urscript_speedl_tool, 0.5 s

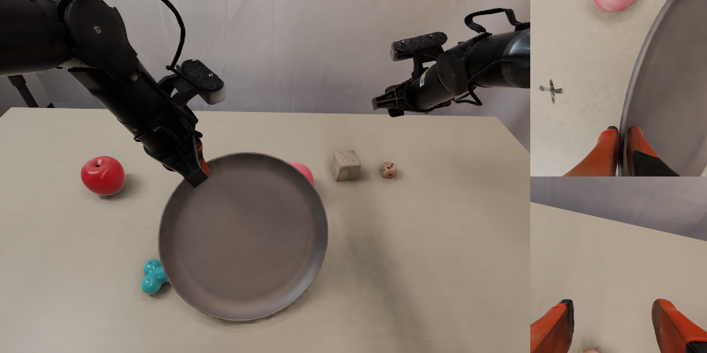R 287 325 532, 10 69 71, 97 -21 7, 55. L -91 306 319, 32 92 21, 54 0 -84, 3. Camera 499, 1 71 70, 100 -2 0

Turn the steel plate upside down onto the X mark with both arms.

speedl(in_tool([0.109, -0.158, -0.137, 0.51, 0.76, -0.38]), a=5) # right
rq_move(96) # right
speedl(in_tool([0.001, -0.079, -0.147, 0.59, 0.14, 0.63]), a=5) # left
rq_move(255) # left
